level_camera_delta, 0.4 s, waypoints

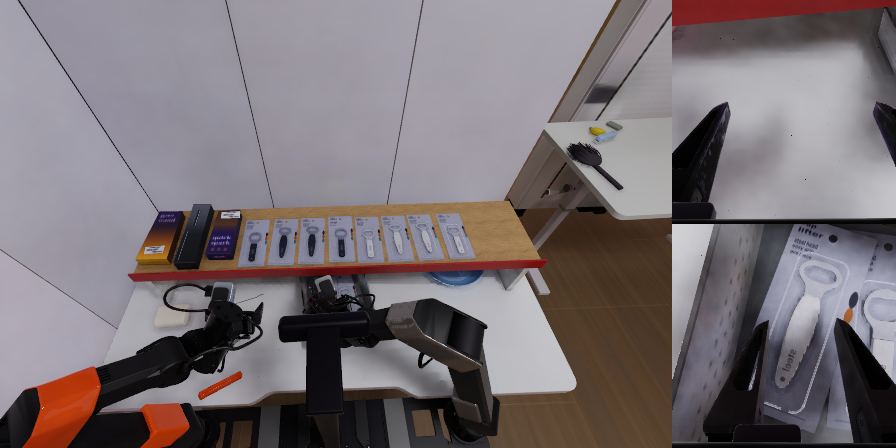R -39 795 383, -27 66 71, 93 -1 36, 40. L -238 701 333, 5 58 81, 100 0 -6, 92. Camera 840, -1 77 64, 100 1 0

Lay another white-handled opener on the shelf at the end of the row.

R497531507499500498495 L500500500500500500501
